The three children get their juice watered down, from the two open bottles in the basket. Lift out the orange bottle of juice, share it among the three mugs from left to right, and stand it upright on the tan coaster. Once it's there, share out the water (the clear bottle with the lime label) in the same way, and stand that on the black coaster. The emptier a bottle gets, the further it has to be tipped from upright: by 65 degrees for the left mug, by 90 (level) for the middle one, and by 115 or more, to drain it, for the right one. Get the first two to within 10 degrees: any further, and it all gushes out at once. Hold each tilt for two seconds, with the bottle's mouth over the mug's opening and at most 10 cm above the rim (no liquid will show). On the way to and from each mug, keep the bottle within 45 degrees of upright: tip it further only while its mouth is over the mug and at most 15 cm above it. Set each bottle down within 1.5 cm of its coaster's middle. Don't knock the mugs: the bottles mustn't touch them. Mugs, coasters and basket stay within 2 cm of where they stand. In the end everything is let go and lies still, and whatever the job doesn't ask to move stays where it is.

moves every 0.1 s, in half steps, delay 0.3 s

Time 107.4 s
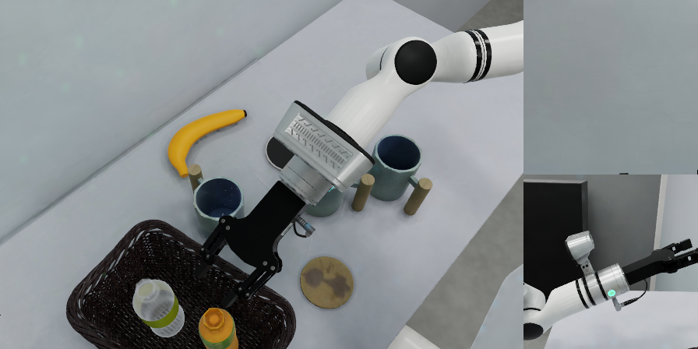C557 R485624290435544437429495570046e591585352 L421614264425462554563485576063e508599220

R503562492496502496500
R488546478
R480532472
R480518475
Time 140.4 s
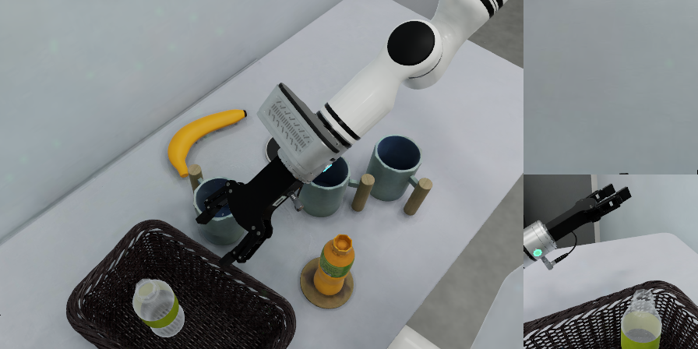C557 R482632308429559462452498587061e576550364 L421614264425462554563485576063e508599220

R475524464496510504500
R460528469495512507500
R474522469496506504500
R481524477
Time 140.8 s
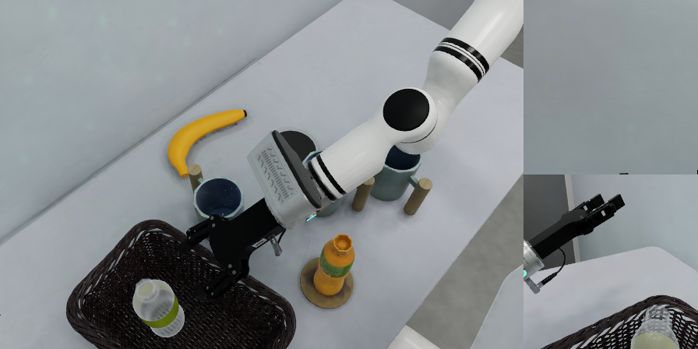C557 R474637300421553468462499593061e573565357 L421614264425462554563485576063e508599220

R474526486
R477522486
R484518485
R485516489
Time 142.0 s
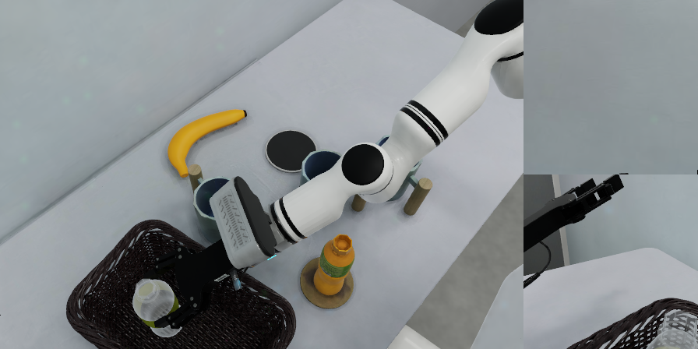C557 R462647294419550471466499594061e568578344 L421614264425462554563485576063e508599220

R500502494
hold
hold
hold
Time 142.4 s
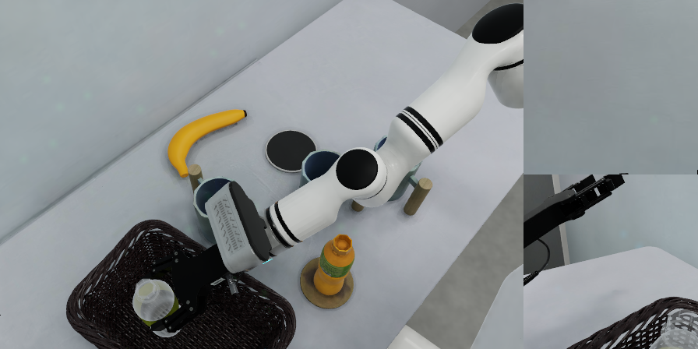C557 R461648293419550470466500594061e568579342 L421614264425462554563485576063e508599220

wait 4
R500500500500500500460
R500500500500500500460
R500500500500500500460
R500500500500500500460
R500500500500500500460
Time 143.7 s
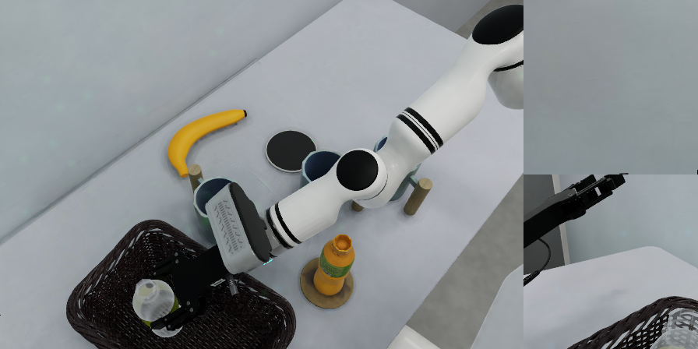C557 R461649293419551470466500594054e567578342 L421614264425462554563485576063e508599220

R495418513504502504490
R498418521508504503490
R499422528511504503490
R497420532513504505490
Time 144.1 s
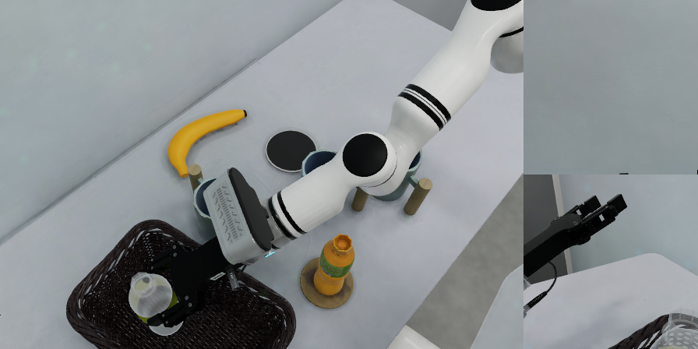C557 R462639292419551470466501594054e564569347 L421614264425462554563485576063e508599220

R499430534511506503490
R499436531511506503490
R498460518508502503490
R495480510
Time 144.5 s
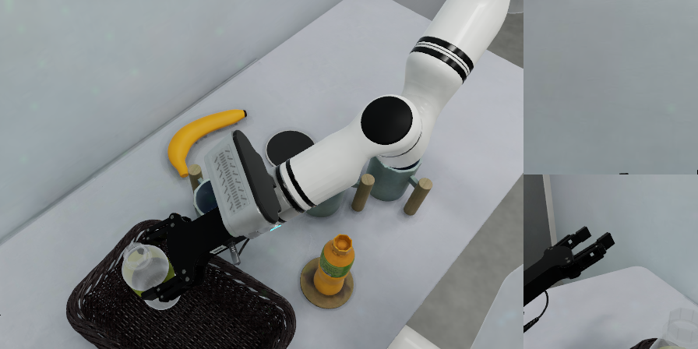C557 R463625297418552476470495595054e561555351 L421614264425462554563485576063e508599220

R496494504
R497494503
R497494503
R497494503
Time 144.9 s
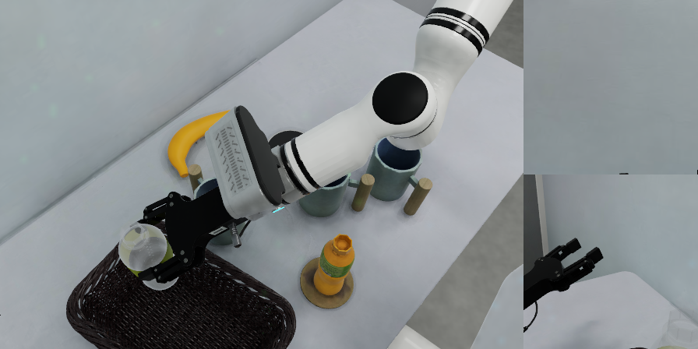C557 R463620300417552480471491595054e560548352 L421614264425462554563485576063e508599220

R497494503
R497496500
hold
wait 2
R501486513503502500490
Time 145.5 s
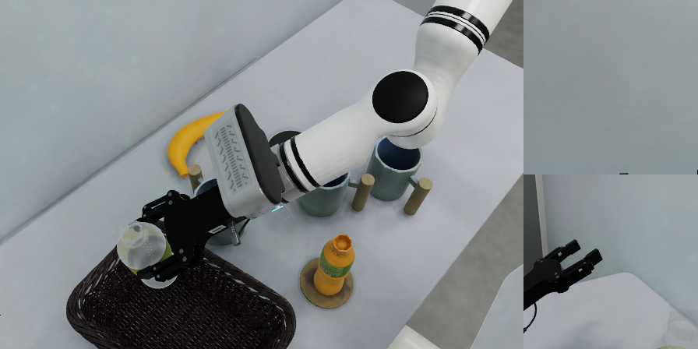C557 R463619300417552480471491595054e560547352 L421614264425462554563485576063e508599220

R503472524508504500490
R512470549514508501490
R519474562518508499490
R514486544511506498490
R514488547510506499490
R523494558514506498490
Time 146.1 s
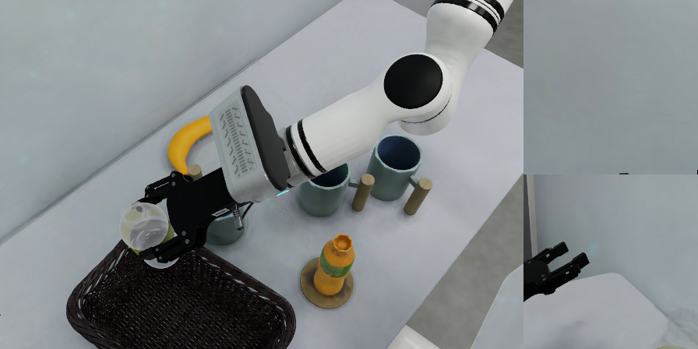C557 R464615306416553486474484595054e560541353 L421614264425462554563485576063e508599220

R523496566517506498490
R521496565519506497490
R525502569519506497490
R524504570519506497490
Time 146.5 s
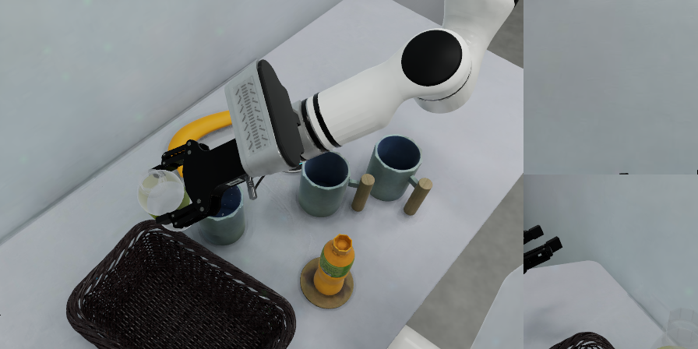C557 R468613315417555493477477595054e562535355 L421614264425462554563485576063e508599220

R525512569519504494490
R527520571520504492490
R523518563519504494490
R522528556519502494490
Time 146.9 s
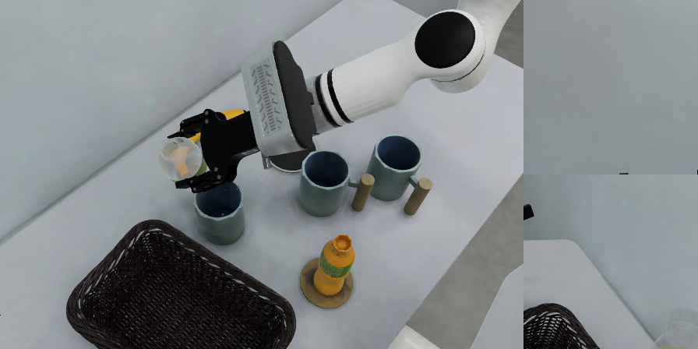C557 R473613330418557505479463591054e565531357 L421614264425462554563485576063e508599220

R522540553520500492490
R516540545517500492490
R513548535520496492490
R511558533524492491490
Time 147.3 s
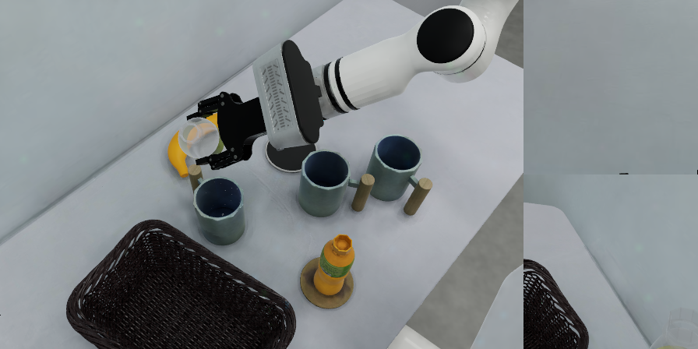C557 R477617340421559512479453586054e567529358 L421614264425462554563485576063e508599220

R510544523516496494490
R500528511517490495490
R493522510527480494490
R497526508530476491490
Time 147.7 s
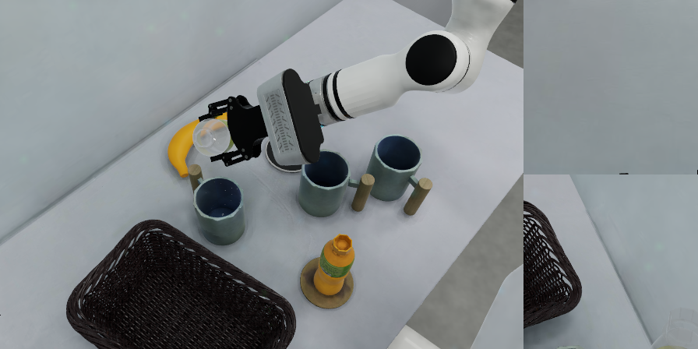C557 R480628349424562520472441576054e564534357 L421614264425462554563485576063e508599220

R496522501530474491490
R497522500530476491490
R497520500531476493490
R499516499527478494490
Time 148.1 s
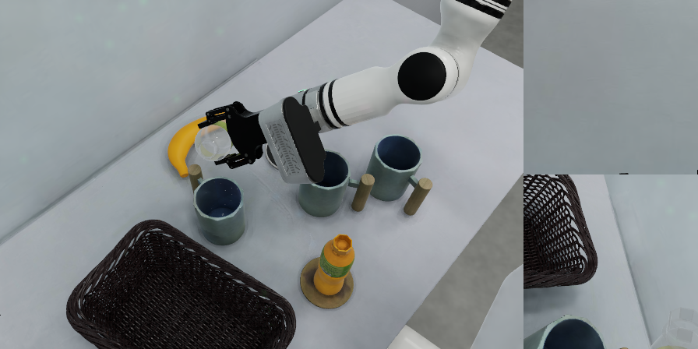C557 R480632350424562520459430559054e561536354 L421614264425462554563485576063e508599220

R499512501523482495490
R498506504513492496490
R497502503
R498500504
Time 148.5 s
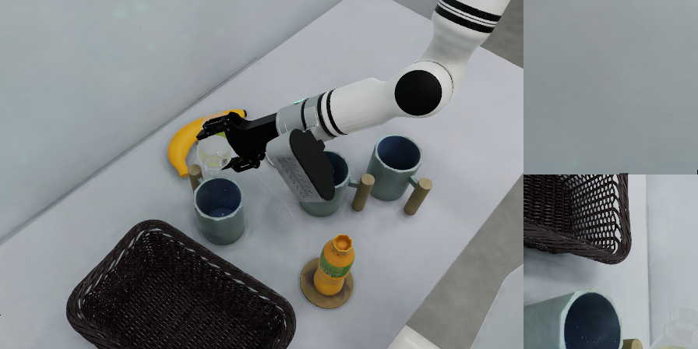C557 R480636350424562520447423537054e558537351 L421614264425462554563485576063e508599220

R501500504
R500500506
R500500506
R501500504
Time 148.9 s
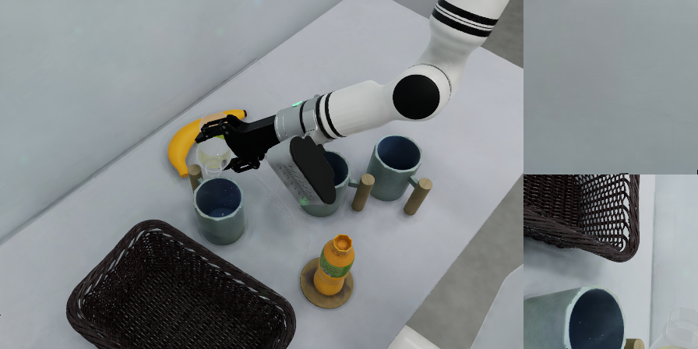C557 R479637350424562520446423533054e557537350 L421614264425462554563485576063e508599220

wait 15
R500496500491506502490
R500490500483514505490
R499484501474520507490
R499480501470524509490
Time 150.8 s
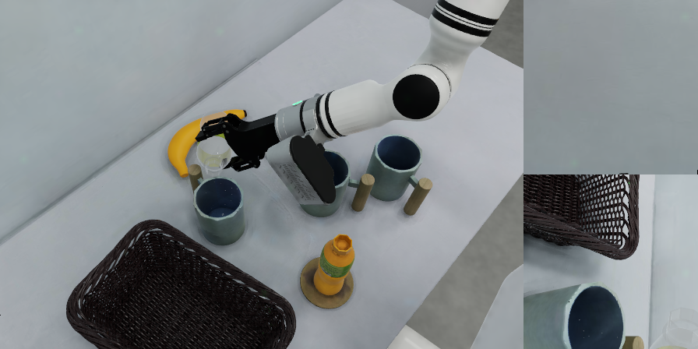C557 R479637350424562521446423533054e557537350 L421614264425462554563485576063e508599220

R501478504470526509490
R503478503470526509490
R504476499470526509490
R506476495469524507490
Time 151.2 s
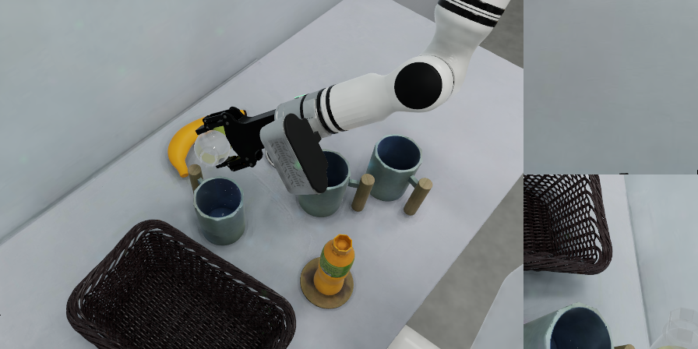C557 R479634350424562520457428555054e560536353 L421614264425462554563485576063e508599220

R523480498473520512490
R539484507477518513490
R561498520482512513490
R568498524487508515490
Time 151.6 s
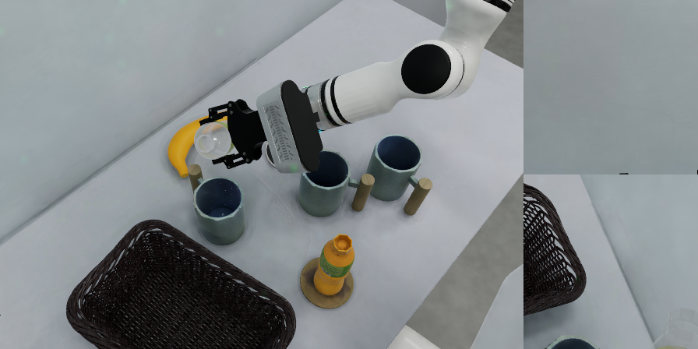C557 R480629349423561520472440575054e565536357 L421614264425462554563485576063e508599220

R549504521493506510490
R549506521494504508490
R556502519495500513490
R558508522497502508490
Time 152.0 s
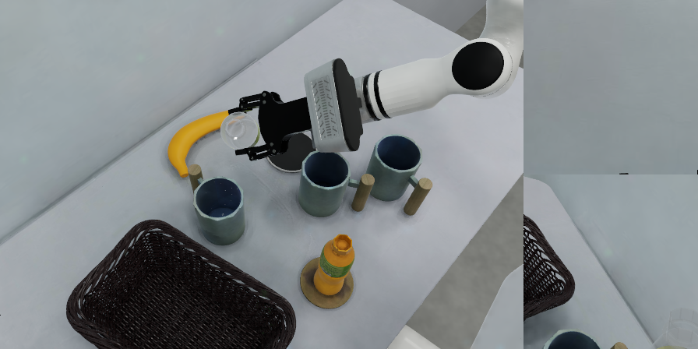C557 R490627351419556519483447583054e575540365 L421614264425462554563485576063e508599220

R558510525500500508490
R560504524501496513490
R558510525502498509490
R550512525505498506490
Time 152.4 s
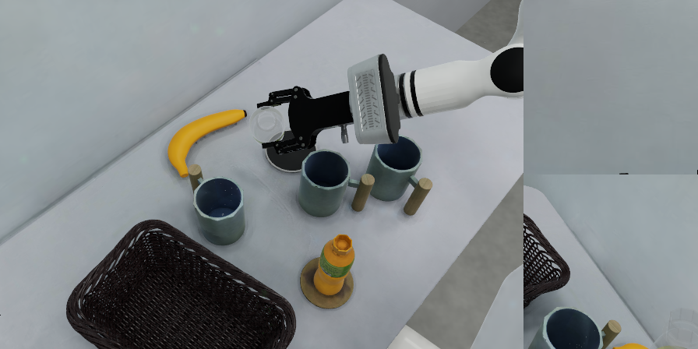C557 R500628355416551519487448585054e587546369 L421614264425462554563485576063e508599220

R539504519507496507490
R536506519508498506490
R530504515507498505490
R519502509
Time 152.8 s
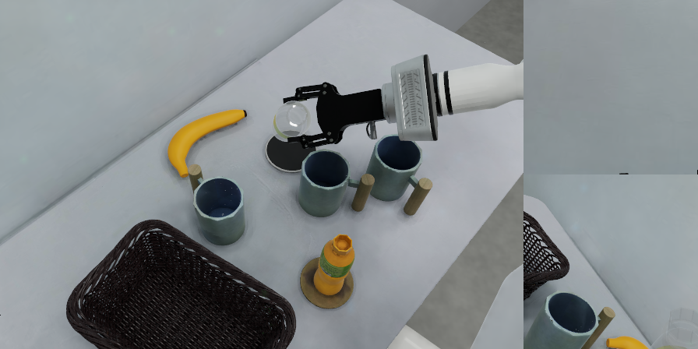C557 R511629359411543517489445583054e601550371 L421614264425462554563485576063e508599220

R515502508506498503490
R511500506508496503490
R514502506507496502490
R513500505507496502490
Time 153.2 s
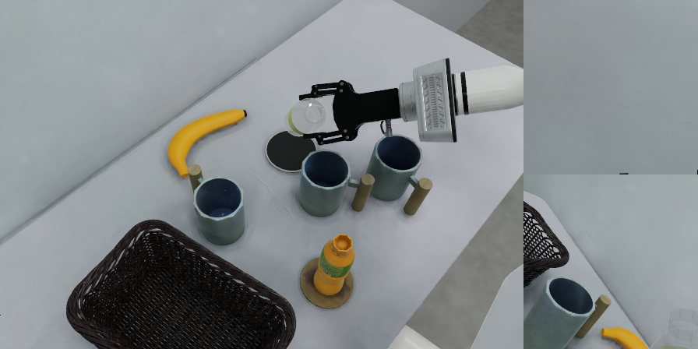C557 R516630361410540517489441580054e606551371 L421614264425462554563485576063e508599220

R514500509508496500490
R514502506508496500490
R507500505530486497490
R501500501553478492490
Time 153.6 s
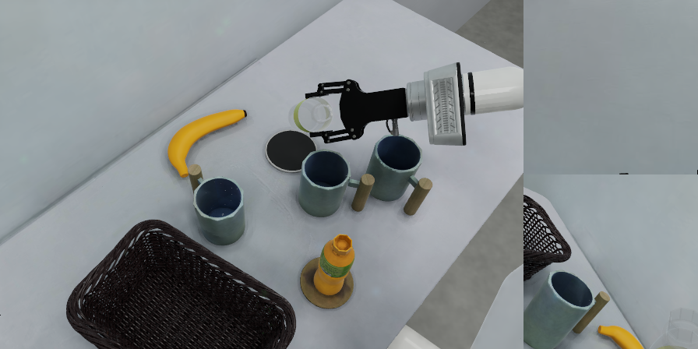C557 R519630362409539516487437577054e608552371 L421614264425462554563485576063e508599220

R497496500570472490490
R494496497578466488490
R494498497573468488490
R493494498568472489490
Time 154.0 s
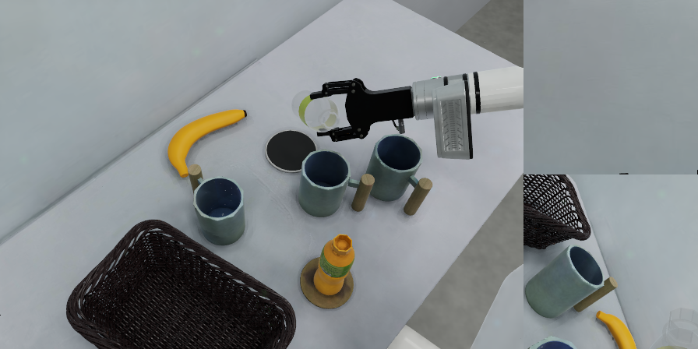C557 R521631363409538517476419553054e608552371 L421614264425462554563485576063e508599220

R493494498553478492490
R493496495538482495490
R496498496520490498490
R496498498
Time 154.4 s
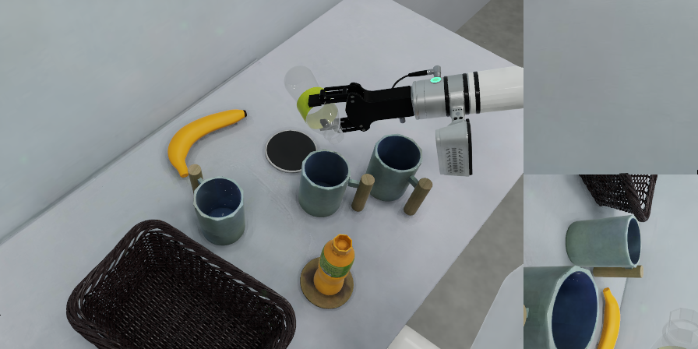C557 R521630364409538517461408498054e605551371 L421614264425462554563485576063e508599220

R496498498
R497498497
R497498497
R497498497
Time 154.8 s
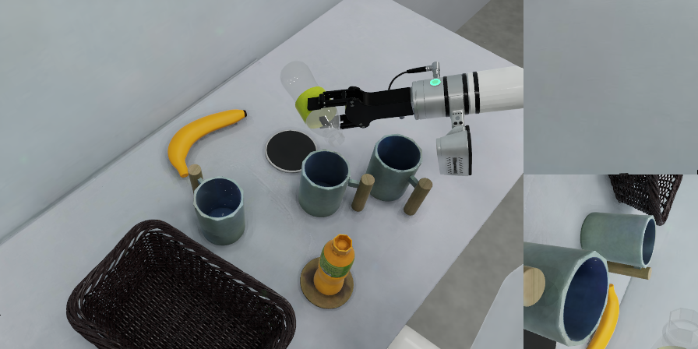C557 R520630363409538516460410484054e604551371 L421614264425462554563485576063e508599220

R497498497
hold
hold
hold
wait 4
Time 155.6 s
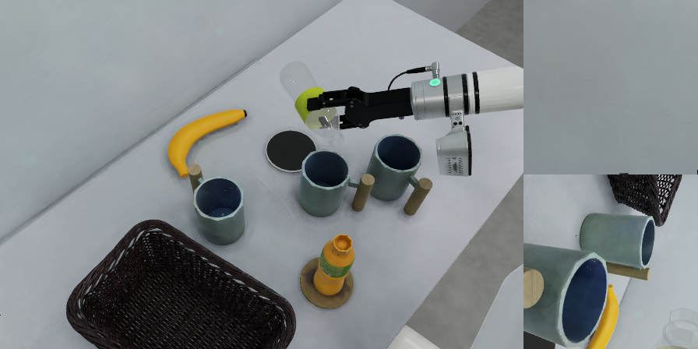C557 R520630363409538516460410484054e604551371 L421614264425462554563485576063e508599220

hold
hold
hold
hold
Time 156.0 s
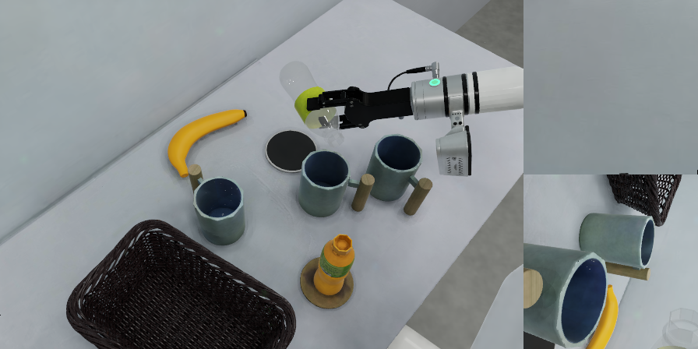C557 R520630363409538516460410484054e604551371 L421614264425462554563485576063e508599220

hold
hold
hold
hold
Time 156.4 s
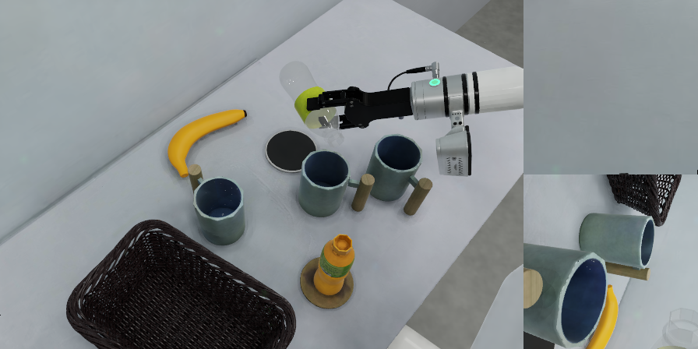C557 R520630363409537516460410484054e604551371 L421614264425462554563485576063e508599220

hold
hold
hold
hold
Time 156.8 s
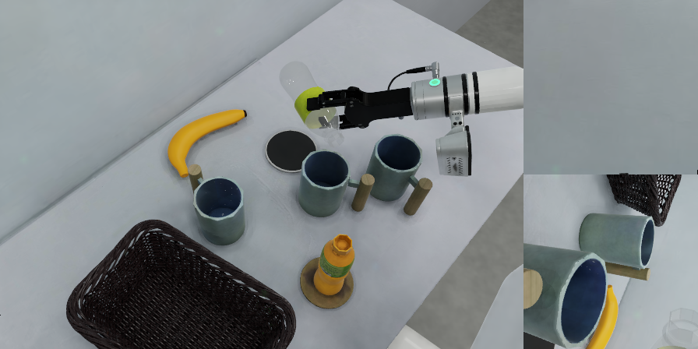C557 R520630363409537516460410484054e604551371 L421614264425462554563485576063e508599220

hold
R500500500486506502490
R500500500469514504490
R503502500450520508490
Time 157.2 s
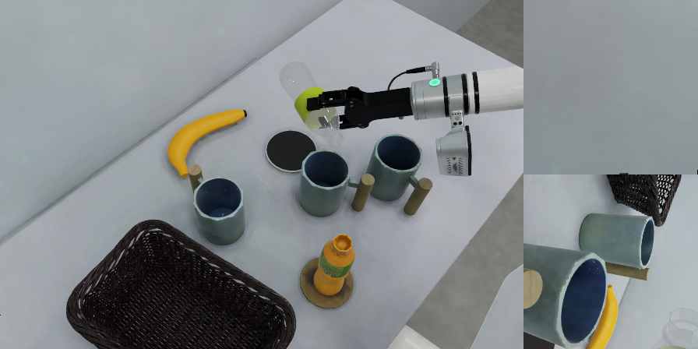C557 R520630363409537516460410484054e604551371 L421614264425462554563485576063e508599220

R505504506436526510490
R507506507429532511490
R507506507422534512490
R507506505427530510490
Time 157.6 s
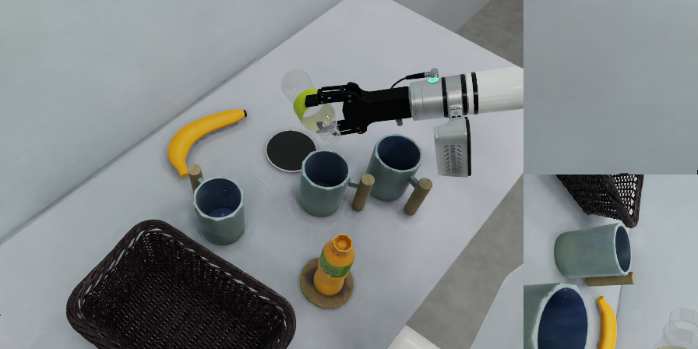C557 R519629362408537515464407509054e605551371 L421614264425462554563485576063e508599220

R508504506440526509490
R522502509457520509490
R541504509471512507490
R560504518483508508490
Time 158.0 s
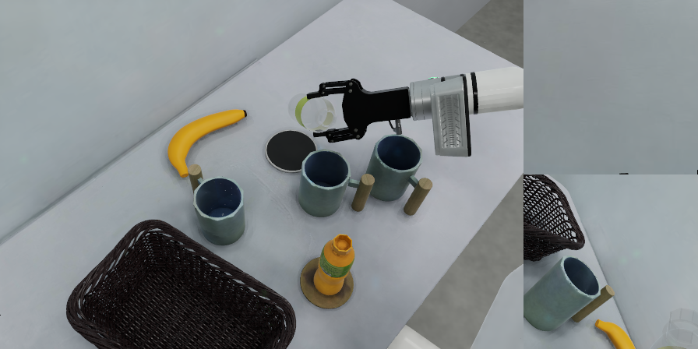C557 R519630362408537515480426564054e609552371 L421614264425462554563485576063e508599220

R571502521487508509490
R577504522493506507490
R574504519497504506490
R553502516
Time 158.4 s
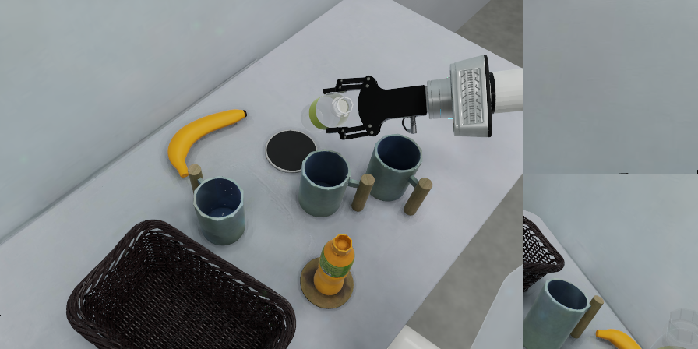C557 R527629364407533515494444583054e616553370 L421614264425462554563485576063e508599220

R545504513504502502490
R541500512507500505490
R541504512
R532504508503500500490
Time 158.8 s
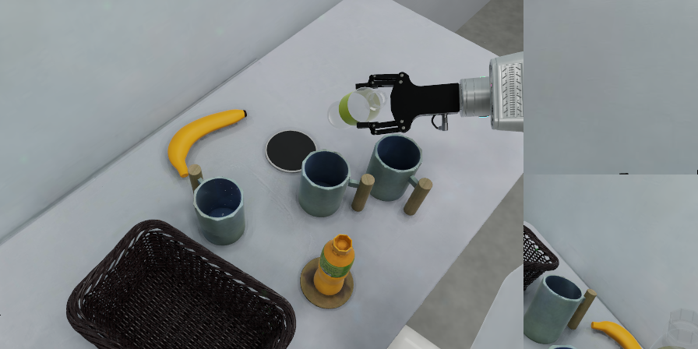C557 R537629366406530516498447585054e622554369 L421614264425462554563485576063e508599220

R522502507
R521504508506500500490
R520502507508500500490
R521504505507500499490
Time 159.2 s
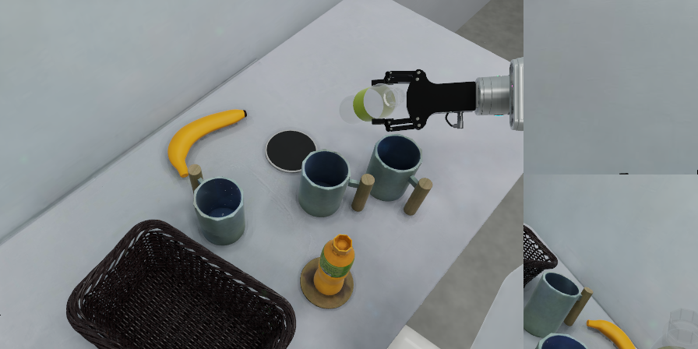C557 R544628367405526516499444583054e626555367 L421614264425462554563485576063e508599220

R520504504507498499490
R520504507508498500490
R518504505507500499490
R513504502530494494490
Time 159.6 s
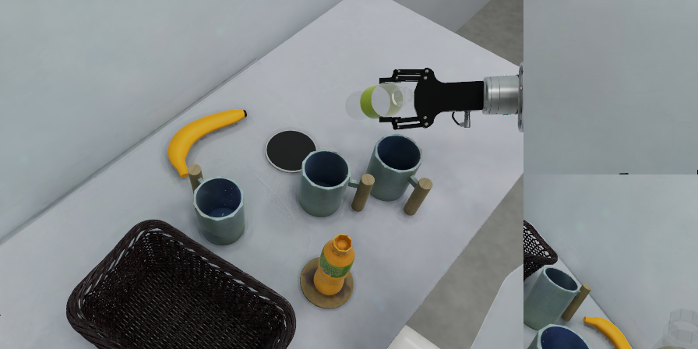C557 R546628368405525517499440580054e627556367 L421614264425462554563485576063e508599220

R507504502554488488490
R504502504571484486490
R506502503583480484490
R506504503586478484490
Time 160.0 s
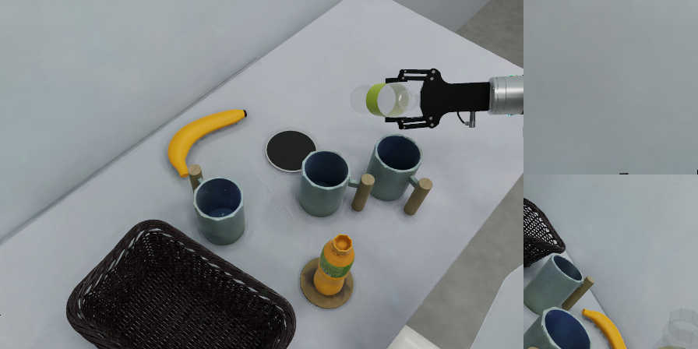C557 R549628368404524516493426567054e629557366 L421614264425462554563485576063e508599220

R506504503586480484490
R504504504586480484490
R506504503586480484490
R506502503579482485490
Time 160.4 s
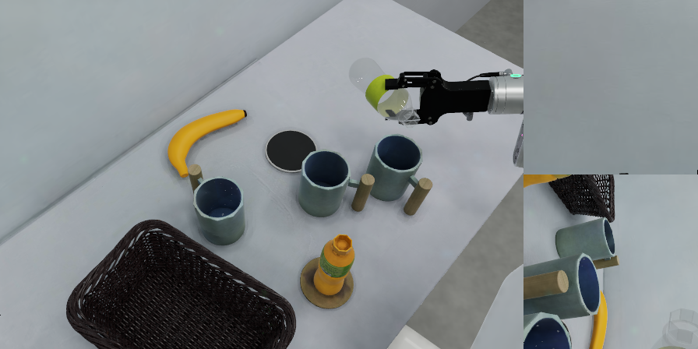C557 R549628368404524516478403509054e629556366 L421614264425462554563485576063e508599220

R507504505571484486490
R506504503557488488490
R506504503541490492490
R506504503520496495490
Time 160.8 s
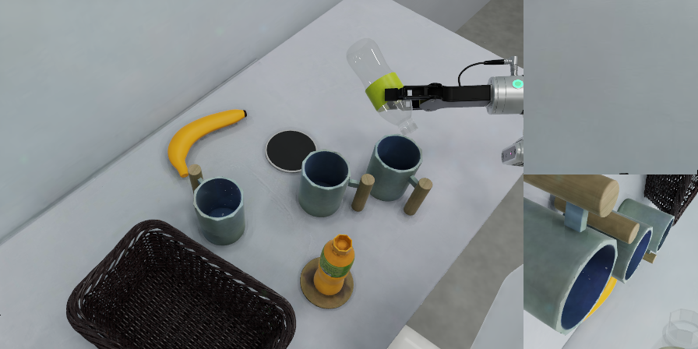C557 R549628368404523516472416454054e631556365 L421614264425462554563485576063e508599220

R504504504
R504504504
R506504503
R506504503
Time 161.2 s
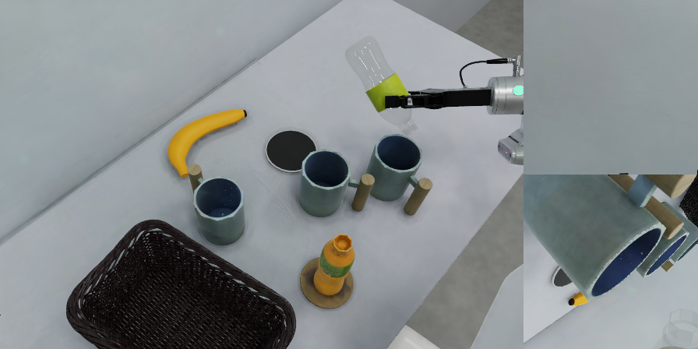C557 R549628368404523516472436428054e631557365 L421614264425462554563485576063e508599220

R503502503
hold
hold
hold
hold
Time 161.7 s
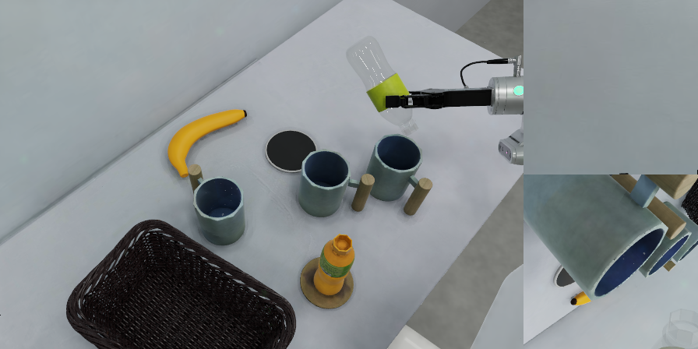C557 R549628369404524517472436428054e631557365 L421614264425462554563485576063e508599220

hold
hold
hold
hold
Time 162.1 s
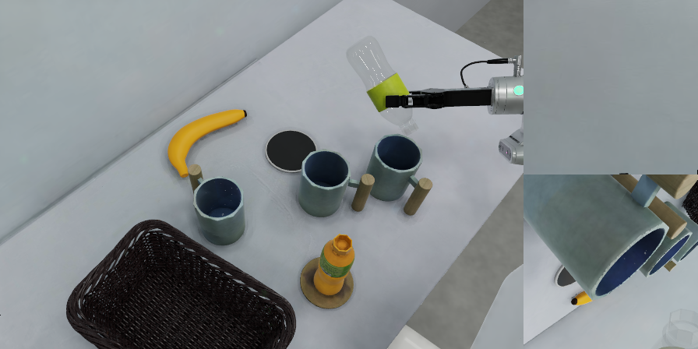C557 R549628369404524517471436428054e631557365 L421614264425462554563485576063e508599220

hold
hold
hold
hold
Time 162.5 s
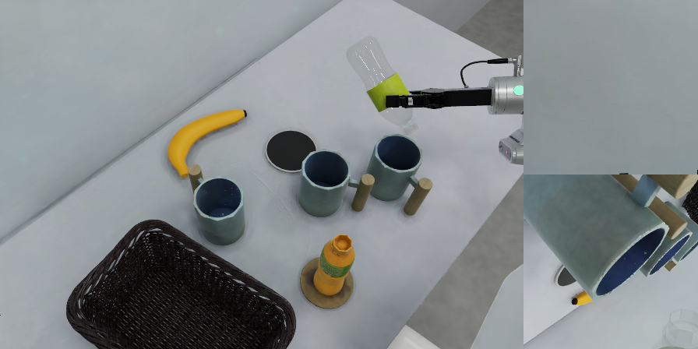C557 R549628369404524517471436428054e631557365 L421614264425462554563485576063e508599220

hold
hold
hold
hold
